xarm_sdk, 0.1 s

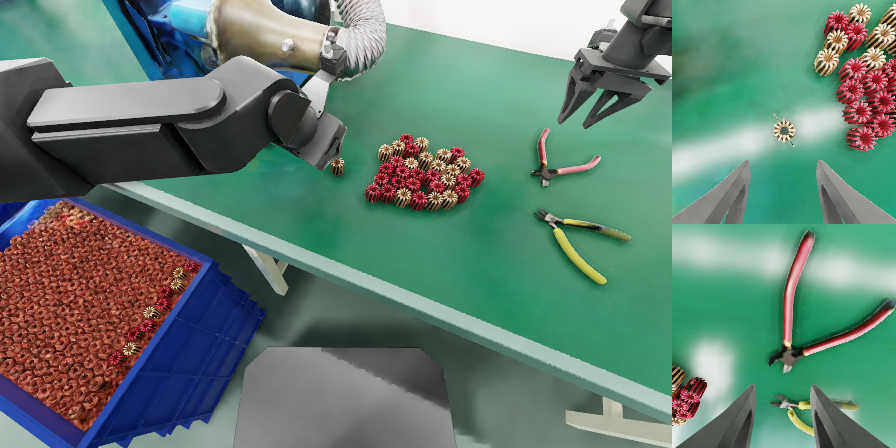R 604 -383 100, -14 4 -99, -26 -96 0, 37. L 543 45 94, 45 -34 -82, -62 -79 -1, 47. Base. Camera 220 24 407, 50 0 -87, 1 -100 0
right.set_servo_cartesian([603.8, -382.5, 99.5, -179.8, 8.2, -15.3])
right.set_gripper_position(318)
left.set_servo_cartesian([542.5, 44.8, 93.7, -179.2, -34.5, -38.7])
left.set_gripper_position(400)
base.move(0.0, 0.0, 0.0)

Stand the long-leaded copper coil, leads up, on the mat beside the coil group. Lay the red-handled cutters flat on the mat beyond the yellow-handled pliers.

right.set_servo_cartesian([603.0, -385.8, 103.2, -179.7, 7.8, -15.6])
right.set_gripper_position(320)
left.set_servo_cartesian([542.4, 44.0, 99.7, -179.1, -35.1, -38.9])
left.set_gripper_position(406)
